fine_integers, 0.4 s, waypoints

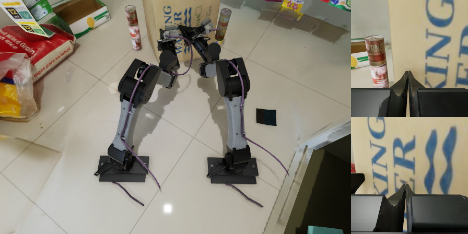R 582 -3 234, 60 64 48, 73 -68 -2, 0. L 552 88 236, 87 30 39, 33 -95 0, 0. Camera -199 28 856, 45 -1 -89, 1 -100 2
58245,-348,23405,-12129,-5111,-20429,0,55221,8806,23553,-15751,-2596,-23771,0

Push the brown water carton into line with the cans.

59853,-1131,26405,-12408,-3397,-21828,0,57006,10225,26753,-15100,-1716,-24847,0
